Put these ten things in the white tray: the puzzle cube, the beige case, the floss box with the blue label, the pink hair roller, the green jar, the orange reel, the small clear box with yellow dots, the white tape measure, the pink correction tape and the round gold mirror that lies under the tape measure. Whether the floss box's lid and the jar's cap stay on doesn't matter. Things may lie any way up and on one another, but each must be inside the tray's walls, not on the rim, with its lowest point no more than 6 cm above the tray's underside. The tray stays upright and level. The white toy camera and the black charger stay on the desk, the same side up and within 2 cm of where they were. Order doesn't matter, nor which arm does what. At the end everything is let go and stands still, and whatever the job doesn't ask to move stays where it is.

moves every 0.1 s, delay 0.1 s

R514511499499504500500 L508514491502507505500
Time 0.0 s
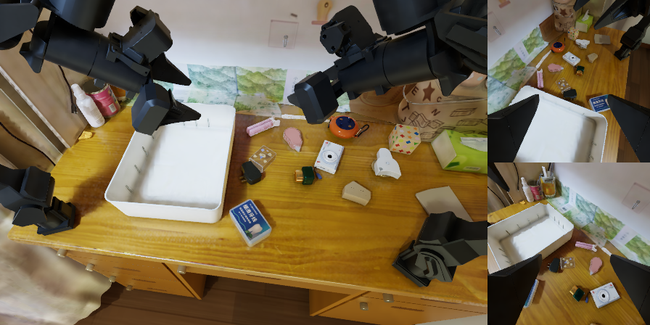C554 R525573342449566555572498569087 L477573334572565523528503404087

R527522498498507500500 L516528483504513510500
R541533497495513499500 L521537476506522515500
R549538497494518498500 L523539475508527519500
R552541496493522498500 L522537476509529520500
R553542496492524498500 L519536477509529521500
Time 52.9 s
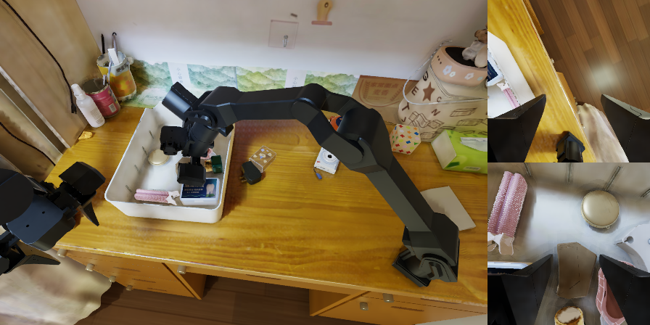C554 R458640347454589503493493600059 L430605284523597488445503416070

hold
R507484500
R514469499
R522452499
R526445498
R535448499501493499500
R541453500502486498500
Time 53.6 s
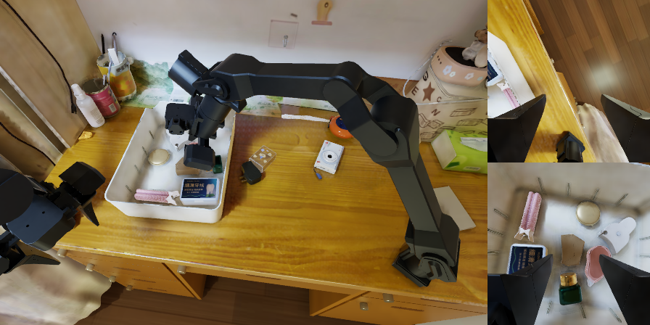C554 R466621346454589503492493599059 L430605284523597488445503416070

R552478507503477496507
R559501511504471495507
R561519514504469494507
R561526514504471494500
R557525513503475496505
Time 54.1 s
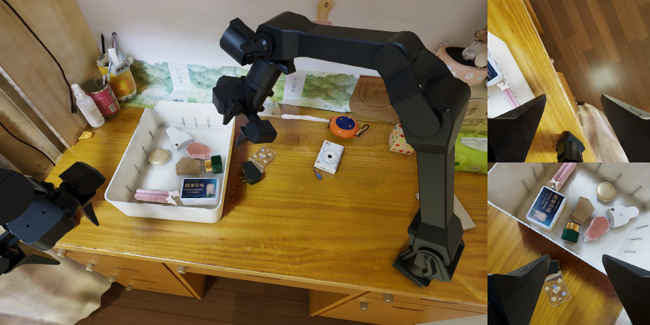C554 R496617352463592486446491584068 L430605284523597488445503416070

R556525513503477496500
R545520512502484497500
R535515508501490498500
R517507503500496499500
R506503501
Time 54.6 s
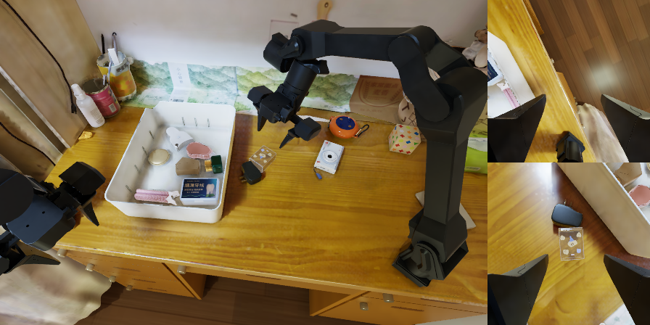C554 R517625357469593479427491568071 L430605284523597488445503416070

hold
hold
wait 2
R494514497
R489528494501499501500
R487535492
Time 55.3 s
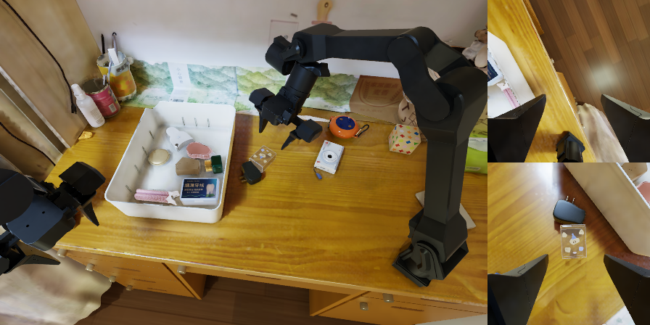C554 R515630355469593479427491568071 L430605284523597488445503416070

R487535493
R490526495
R493520495
R497509498500501500460
R500503499500501500460
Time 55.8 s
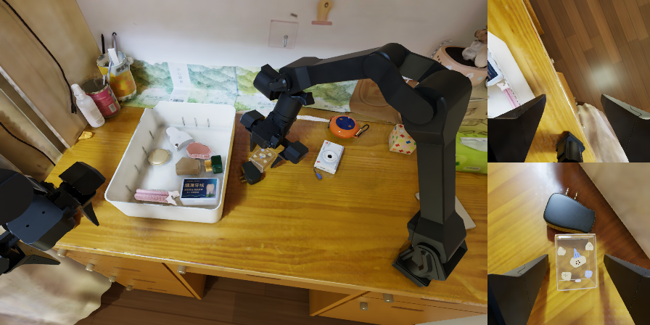C554 R510641352469593480427490567064 L430605284523597488445503416070

R500500500500500500460
R500500500500500500460
R500500501500500500460
R500500500500500500460
R499483500
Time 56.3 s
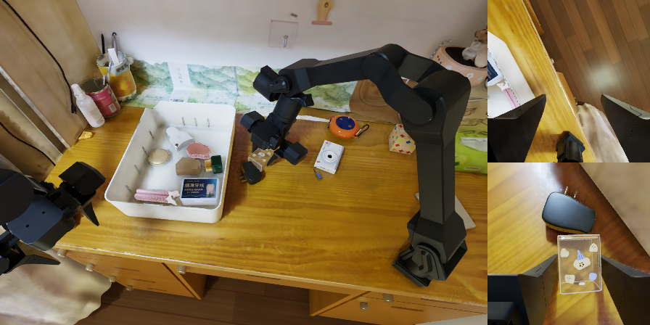C554 R510642353469593480427490568045 L430605284523597488445503416070

R498466501
R496453502
R496449502
R498469501
R500489500
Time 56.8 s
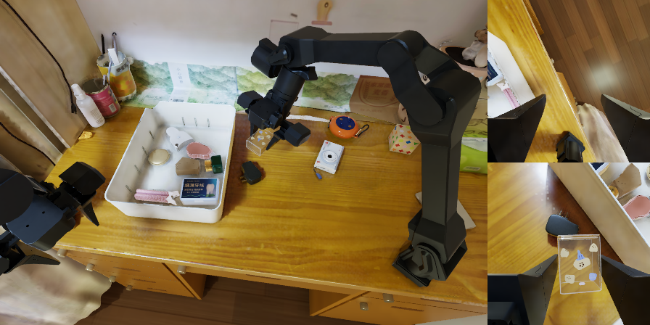C554 R509622353469593480427490567045 L430605284523597488445503416070

hold
hold
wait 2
R497485499
R495468498
R472466494500506503490
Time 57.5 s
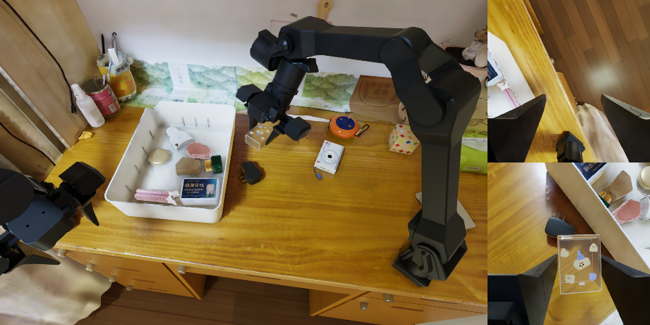C554 R508619354469593480427490568045 L430605284523597488445503416070

R450473489500512507490
R434487485500516509490
R430496485501517510490
R428501485501518510490
R428500485501519511490
